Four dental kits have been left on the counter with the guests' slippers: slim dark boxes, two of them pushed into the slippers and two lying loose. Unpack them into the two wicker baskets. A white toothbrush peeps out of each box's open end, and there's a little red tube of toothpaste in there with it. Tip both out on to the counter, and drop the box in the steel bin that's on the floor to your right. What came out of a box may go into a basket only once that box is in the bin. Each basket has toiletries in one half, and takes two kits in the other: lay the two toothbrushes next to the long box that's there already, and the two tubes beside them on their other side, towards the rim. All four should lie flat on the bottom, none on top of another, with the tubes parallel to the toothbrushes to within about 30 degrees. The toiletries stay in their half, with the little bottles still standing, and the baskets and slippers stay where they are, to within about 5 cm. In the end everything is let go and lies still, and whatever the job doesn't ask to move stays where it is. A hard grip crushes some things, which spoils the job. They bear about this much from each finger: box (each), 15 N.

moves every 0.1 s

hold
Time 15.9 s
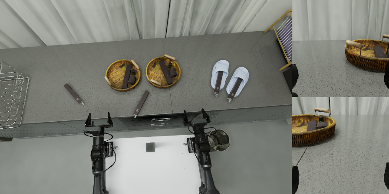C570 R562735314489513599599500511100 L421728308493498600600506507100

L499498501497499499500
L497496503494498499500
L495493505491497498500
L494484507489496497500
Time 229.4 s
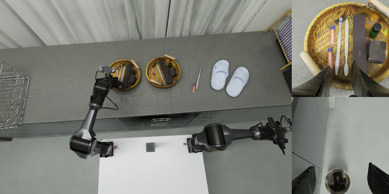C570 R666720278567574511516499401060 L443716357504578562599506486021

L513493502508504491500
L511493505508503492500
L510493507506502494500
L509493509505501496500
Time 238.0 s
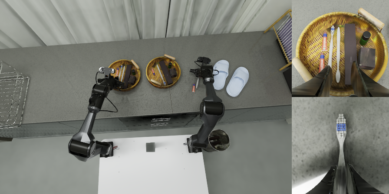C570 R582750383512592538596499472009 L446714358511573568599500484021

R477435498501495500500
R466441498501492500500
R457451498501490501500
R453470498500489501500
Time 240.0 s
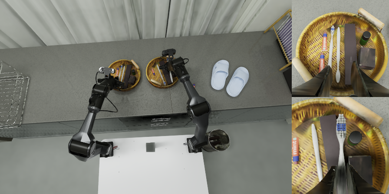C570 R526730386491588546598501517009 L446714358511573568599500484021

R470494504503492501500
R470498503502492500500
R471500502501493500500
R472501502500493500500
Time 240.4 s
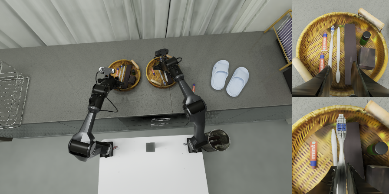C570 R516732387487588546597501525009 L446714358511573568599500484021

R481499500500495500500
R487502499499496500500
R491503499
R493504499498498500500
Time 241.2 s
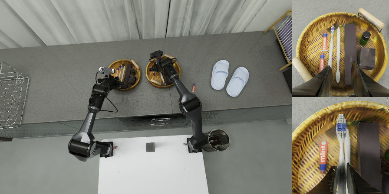C570 R510738387487590542595500530009 L446714358511573568599500484021

R494500498
R495498498
R497495498
R498493498
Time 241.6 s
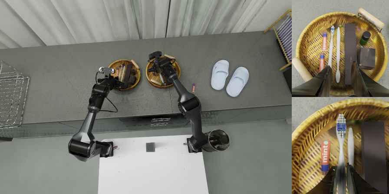C570 R509740387487590541595499531009 L446714358511573568599500484021

R499492498
R499492498
R499492499
R499492499
R499493499
R500495498
R500496498
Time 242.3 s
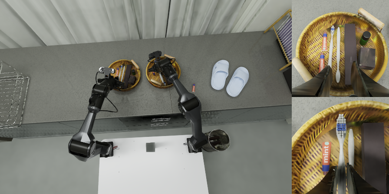C570 R509739387487590542595500531009 L446714358511573568599500484021

R500497499
hold
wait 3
R500512500498500499500
R500521500497500499500
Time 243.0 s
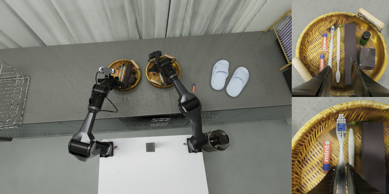C570 R509738387486590542595500532009 L446714358511573568599500484021

R499527501497500499500
R499525501
R498523502
R499520503
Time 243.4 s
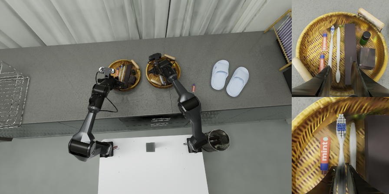C570 R509744386487591539595499532009 L446714358511573568599500484021

R499519503
R499518503
R499517502
R499516502
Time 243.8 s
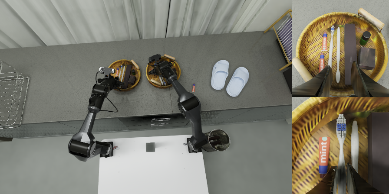C570 R509748386487591539595500532009 L446714358511573568599500484021

R499516502
R499516502
R500513502
R500510502
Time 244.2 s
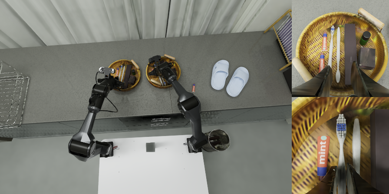C570 R509750386487591539595500533009 L446714358511573568599500484021

R500508502
R500507502
R500507502
R500507502
R500507501
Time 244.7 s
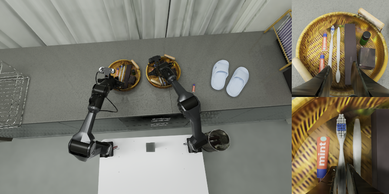C570 R509751387487591539595500532009 L446714358511573568599500484021

R501504501
hold
hold
hold
hold
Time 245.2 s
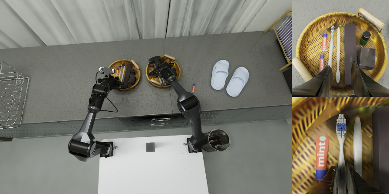C570 R509752387487591539595500532009 L446714358511573568599500484021

R500500500499500499507
R500499500499500499507
R500499500500500499506
hold
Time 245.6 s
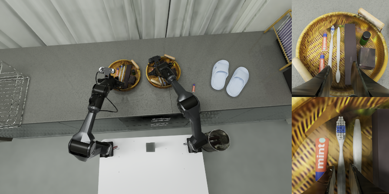C570 R509752387487591539595499532015 L446714358511573568599500484021

hold
hold
hold
R502483498
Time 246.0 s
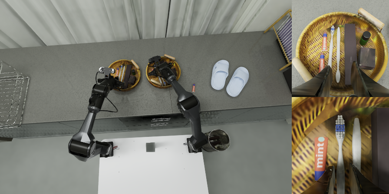C570 R509752387488591539595499532016 L446714358511573568599500484021

R503465498
R513454493501503501500
R524449488503505502500
R535464484502508502500
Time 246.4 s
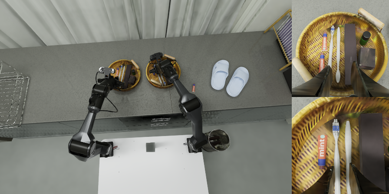C570 R512739385488591541596499529016 L446714358511573568599500484021

R542482483500510501500
R533497488499508501500
R532504489499508500500
R534504490499508501500
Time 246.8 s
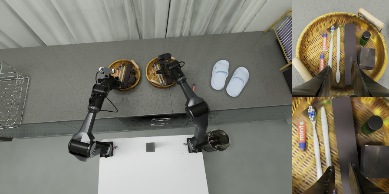C570 R524736379492591540598500520016 L446714358511573568599500484021

R528502493500507501500
R532502492500508500500
R534503490500509501500
R528504492500507500500
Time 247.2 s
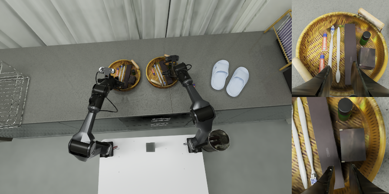C570 R534735375495592539599500512016 L446714358511573568599500484021

R531504492499508500500
R534505490499509500500
R529506492499507500500
R532506491499508500500
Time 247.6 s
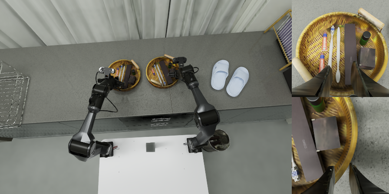C570 R544735371499592539600500503016 L446714358511573568599500484021

R535506489499508500500
R529507492499507500500
R531507491498507500500
R534508489498508500500
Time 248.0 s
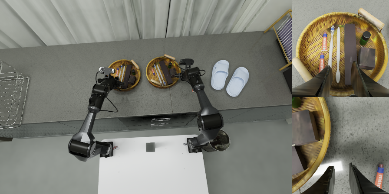C570 R554734368502592538600500494016 L446714358511573568599500484021

R528508491498507500500
R527509491498506500500
R525509492498506501500
R525510492498506501500
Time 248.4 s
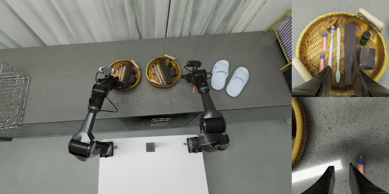C570 R563734364506593537599499486016 L446714358511573568599500484021

R520509494498504501500
R515512496498503501500
R512514498498502501500
R511515498498502501500
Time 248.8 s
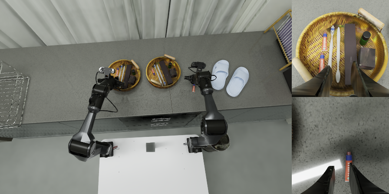C570 R568735362507593537598499483016 L446714358511573568599500484021

R509515499498502501500
R509514499
R508514499498502501500
R508514499
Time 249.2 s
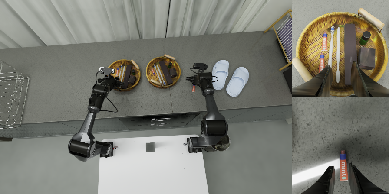C570 R571736361508593536598499481016 L446714358511573568599500484021

R507513500498502501500
R505512501
R503511502
R501511502
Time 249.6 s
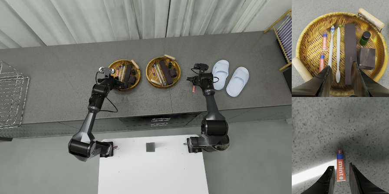C570 R572737360508593536598499480016 L446714358511573568599500484021

R501511502
R501511502
R501510502
R501509502
R501508501
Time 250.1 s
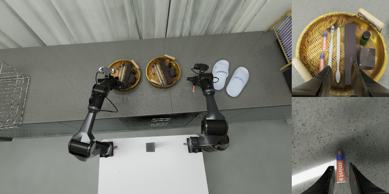C570 R572738361508593536598500479016 L446714358511573568599500484021

R500506501
R500503500
hold
hold
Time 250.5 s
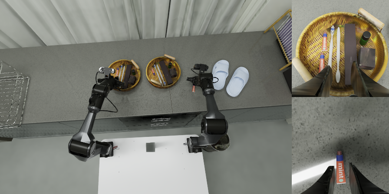C570 R572739361508593535598500479016 L446714358511573568599500484021

hold
R499510500500498500521
R499520500500497500521
R499525501500496500511
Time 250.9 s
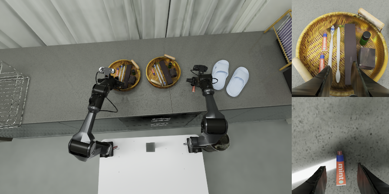C570 R572743361507594535598500481035 L446714358511573568599500484021

R499525501500497500500
R499520501501497500500
R499513501
R499510502
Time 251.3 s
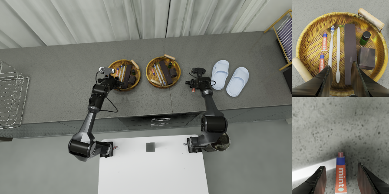C570 R572749360506594535599500484036 L446714358511573568599500484021

R500509502
R500509501
R500509500
R499509500
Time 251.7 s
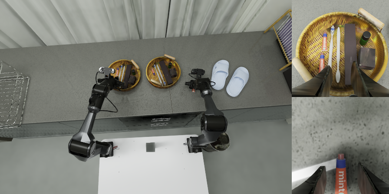C570 R572752361506593535599500484036 L446714358511573568599500484021

R499509501
R499507501
R499504501
hold
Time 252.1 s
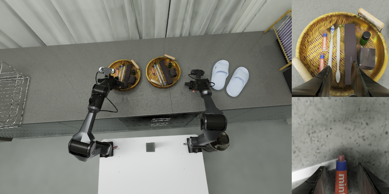C570 R572754361506593535599500485036 L446714358511573568599500484020

hold
hold
hold
R500500500500500500473
R500500500500500500473
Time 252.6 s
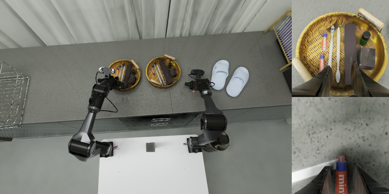C570 R572754361506593536599500485019 L446714358511573568599500484020

R499500499499500500484
hold
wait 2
R497484500500499500505
R493468500499498501500
